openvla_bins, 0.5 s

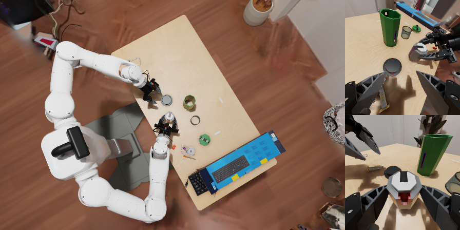R -19 15 1366, 21 -76 61, 97 25 -2, 60. L -91 -109 1337, 55 47 69, -34 88 -33, 71. Camera 1407, 0 -14 -99

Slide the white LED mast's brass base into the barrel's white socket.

127 128 128 128 128 128 140 123 108 140 156 65 108 220
